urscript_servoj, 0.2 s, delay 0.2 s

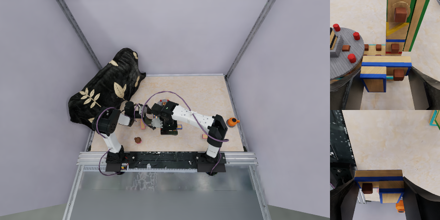R joints 60 101 91 -81 -4 -32, 150 -60 160, -9 1 -100, 100 4 -9, 63. L joints -13 106 31 56 76 18, 277 74 87, 0 -100 -7, -100 0 2, 63. Camera -150 -21 979, 48 2 -88, 1 -100 -2
servoj([1.0527, 1.7658, 1.5796, -1.4087, -0.0646, -0.5618]) # right
rq_move(71) # right
servoj([-0.2308, 1.8530, 0.5396, 0.9787, 1.3217, 0.3166]) # left
rq_move(71) # left

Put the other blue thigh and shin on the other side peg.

servoj([0.6078, 1.4935, 1.2798, -0.9364, -0.7110, -0.7015]) # right
rq_move(191) # right
rq_move(189) # left
